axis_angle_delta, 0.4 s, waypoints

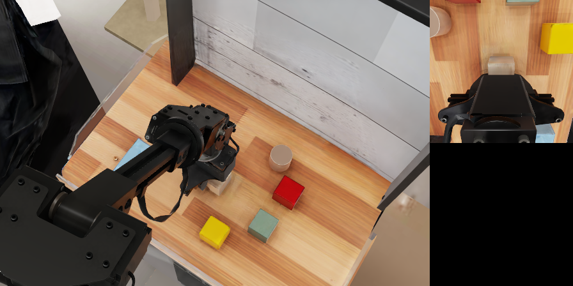R 287 26 23, 1 0 -100, -100 3 -1, 29. Camera 79 -120 773, 31 19 -93, 54 -84 0

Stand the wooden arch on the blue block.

position: 0.3 0.3 2.2; rotation: 0.09 -0.51 0.85 3.8; gripper: 1.9
